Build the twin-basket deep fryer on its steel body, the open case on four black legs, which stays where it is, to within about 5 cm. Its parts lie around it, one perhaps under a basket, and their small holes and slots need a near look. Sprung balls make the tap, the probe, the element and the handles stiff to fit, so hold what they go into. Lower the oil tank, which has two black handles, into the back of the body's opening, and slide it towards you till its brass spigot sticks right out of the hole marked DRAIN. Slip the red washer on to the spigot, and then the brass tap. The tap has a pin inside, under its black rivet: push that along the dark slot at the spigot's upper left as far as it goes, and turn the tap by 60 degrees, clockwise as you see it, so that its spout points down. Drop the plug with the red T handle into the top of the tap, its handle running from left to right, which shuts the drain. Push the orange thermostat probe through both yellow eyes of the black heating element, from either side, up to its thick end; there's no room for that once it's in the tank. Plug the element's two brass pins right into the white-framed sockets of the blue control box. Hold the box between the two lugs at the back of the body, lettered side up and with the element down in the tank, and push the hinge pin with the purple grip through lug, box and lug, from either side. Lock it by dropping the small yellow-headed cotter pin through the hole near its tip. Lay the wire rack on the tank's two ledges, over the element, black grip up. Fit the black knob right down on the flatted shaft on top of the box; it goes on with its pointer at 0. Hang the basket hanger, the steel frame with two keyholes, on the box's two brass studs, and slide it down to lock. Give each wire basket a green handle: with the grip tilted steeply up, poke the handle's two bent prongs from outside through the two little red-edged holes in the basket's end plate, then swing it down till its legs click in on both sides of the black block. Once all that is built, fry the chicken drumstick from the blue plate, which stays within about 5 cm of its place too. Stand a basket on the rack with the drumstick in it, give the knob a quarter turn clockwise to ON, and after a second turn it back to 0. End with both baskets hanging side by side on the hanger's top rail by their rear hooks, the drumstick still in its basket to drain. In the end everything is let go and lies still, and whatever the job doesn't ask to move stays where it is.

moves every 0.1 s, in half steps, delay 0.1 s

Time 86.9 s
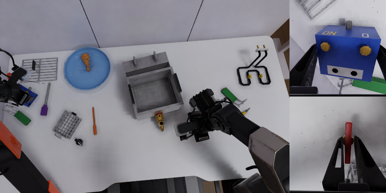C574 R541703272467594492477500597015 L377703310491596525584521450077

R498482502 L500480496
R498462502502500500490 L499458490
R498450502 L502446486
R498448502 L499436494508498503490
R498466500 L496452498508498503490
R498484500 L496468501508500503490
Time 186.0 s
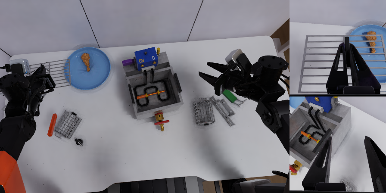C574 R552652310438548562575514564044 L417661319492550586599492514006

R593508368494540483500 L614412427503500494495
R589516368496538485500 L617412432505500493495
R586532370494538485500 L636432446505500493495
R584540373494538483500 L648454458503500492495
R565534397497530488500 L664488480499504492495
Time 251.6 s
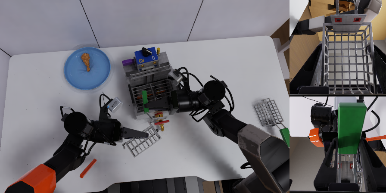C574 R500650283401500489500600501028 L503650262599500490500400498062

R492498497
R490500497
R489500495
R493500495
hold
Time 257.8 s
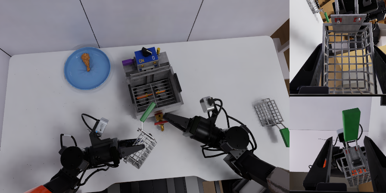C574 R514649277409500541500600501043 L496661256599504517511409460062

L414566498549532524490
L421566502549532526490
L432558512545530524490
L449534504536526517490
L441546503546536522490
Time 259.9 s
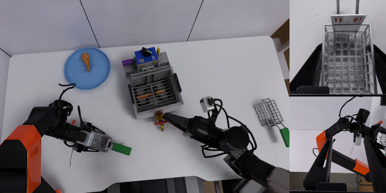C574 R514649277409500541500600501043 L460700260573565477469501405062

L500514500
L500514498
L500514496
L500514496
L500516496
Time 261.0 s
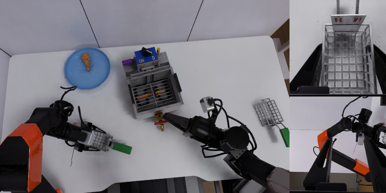C574 R514649277409500541500600501043 L461702260574564479470502405062

L500504498500500500522
L500502500500500500518
hold
L488488503
L475476507
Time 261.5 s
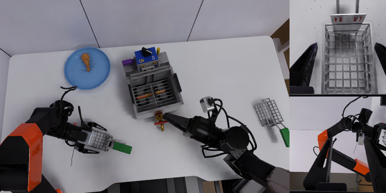C574 R514649277409500541500600501043 L460702260573564477469501405082

L466470514
L464470518
L470476514
L476482513
L487490508
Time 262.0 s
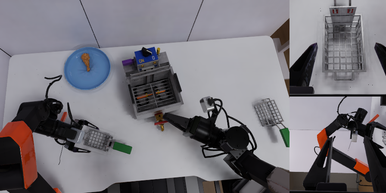C574 R514649277409500541500600501043 L453696262574564477470501405082

L495496505
hold
hold
R492522481524494487513 L495480538500472502471
R485546460546490473513 L489460575498444504471
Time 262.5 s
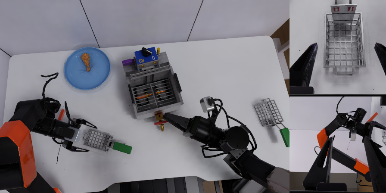C574 R514650276409499541503600509049 L452695264575564481477497403071

R480560447552486470507 L485448593503434504483
R479564445550486468500 L485444593505434505500
R474564448550486468500 L487448589503434504500
R468560448552484468500 L487450587503436504500
R459562453552486468500 L488460583503438504500
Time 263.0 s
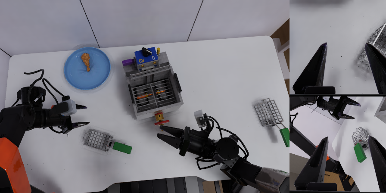C574 R509663265406507533526578557055 L448684288569568526539495408054

R453564456550486468500 L490470581501438504500
R440566460550484468500 L492486582500438504500
R434566466550484468500 L494496582500438504500
R427570469551484466500 L496510582500438504500
R423568468551484466500 L496520582498438504500
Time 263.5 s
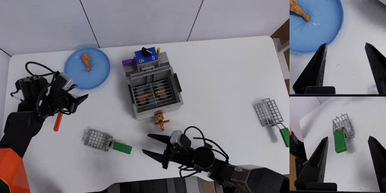C574 R497677258406518530535532588055 L443680310539571559585496448054

R433558472542486473500 L498534582496440503500
R445550475533488478500 L498540586498440504500
R464536483520492484500 L498544586498438504500
R475524489511496489500 L498548586496438503500
R487512494507498495500 L501540573496452501500
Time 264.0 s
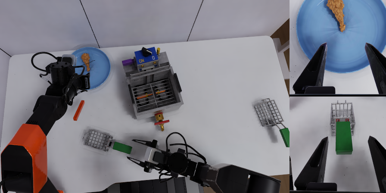C574 R486687254408526530531501595055 L439691330496575566600499507054

R493504495 L505532561498464502500
R496502498 L503516539500476502500
L507508527500486500500
L504502513500494500500
L503496506
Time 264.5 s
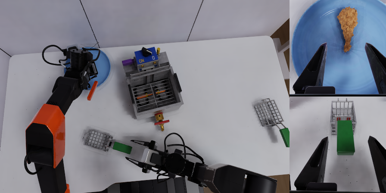C574 R485687254408526529530500595055 L438696339482576563596500527054

L504498500
L504496500
L504496500
L504496500
L502496500
L502498500
hold
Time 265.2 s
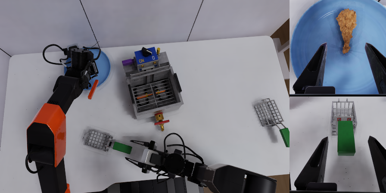C574 R485687253408526529530500595055 L439696339482576563596501527054

L501518510500502498488
L500540520500502498488
L497552524500502500493
L493554521
L492540519
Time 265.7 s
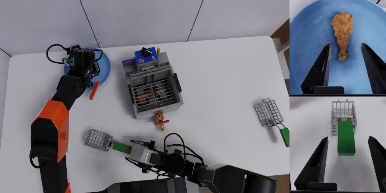C574 R485687253408526529530500595055 L440702343484575564597499525043

L490530517
L492518513
L493510511
L495506507
L496504503
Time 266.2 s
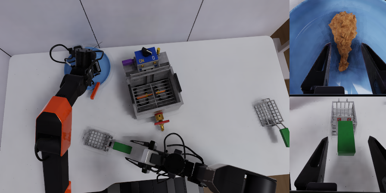C574 R485687253408526529530500595055 L439707346483575564597500525043

L496502501498500498460
L496502501498500498460
L494502501500500500472
L494504499500500500481
L496502500500500500481
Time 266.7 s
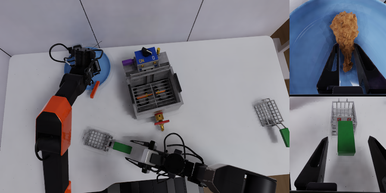C574 R485687253408526529530500595055 L439706347484575564597499525019

L496502498500500500481
hold
hold
L498476500
L498454500
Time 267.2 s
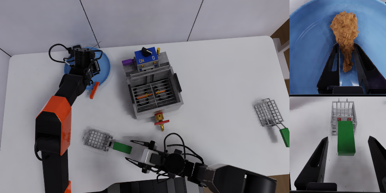C574 R485687253408526529530500595055 L438706346484576563597500525019

L502438502
L503426506
L503450504
L503476504
L504496502
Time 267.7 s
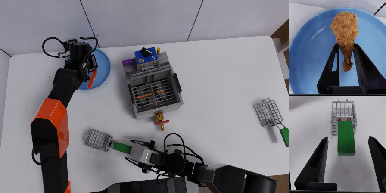C574 R485687253408526529530500595055 L438695346484575564597499525019

hold
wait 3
L508486465498528500490
L515472425498558502490
L508456398498566502490
L504450398500564502490
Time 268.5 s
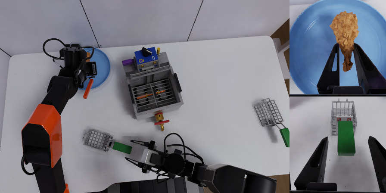C574 R485687253408526529530500595055 L442691335506576565600500490019

L508460400498562502490
L510466400498564502490
L508474400498564502490
L508476400498562502490
L510486402496564501490
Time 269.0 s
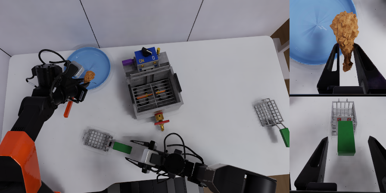C574 R485687253408526529530500595055 L447684311540577549575503434019

L512492403496564501490
L510500404496564501490
L512506405496564501490
L513510407494564501490
L515516407494564501490
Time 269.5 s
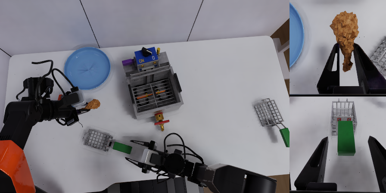C574 R485687253408526529530500595055 L451684286559580515522502402019

L515522407494564501490
L516524403494566501490
L516520419494554501490
L512516435492542501490
L509510457494528501490
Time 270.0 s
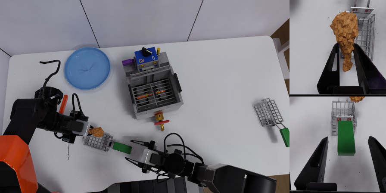C574 R485687253408526529530500595055 L454689266557581483470501405019

L506508470496516501490
L504504486498506500490
L501502492
L500500496
L500500496
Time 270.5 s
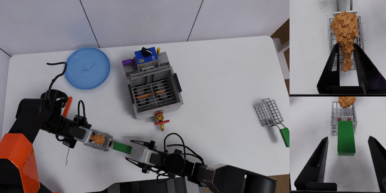C574 R485687253408526529530500595055 L454690263555581478464499407019

L500500496
L500500496
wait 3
L502520498498504502490
L502542498498506502490
L504550499
